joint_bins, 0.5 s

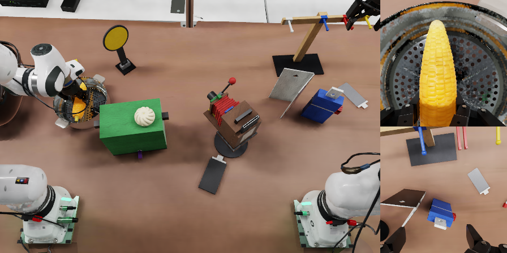R joints -2 1 -4 -93 -1 90 -4, 540 -588 430, -8 -1 -100, -2 -100 1, 90. L joints 0 11 -4 -147 0 158 -6, 448 499 48, 0 0 -100, 3 -100 0, 48. Camera -151 -7 1105, 42 0 -91, 2 -100 1

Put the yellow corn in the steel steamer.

128 128 128 128 128 128 128 255 128 128 128 128 128 128 128 24
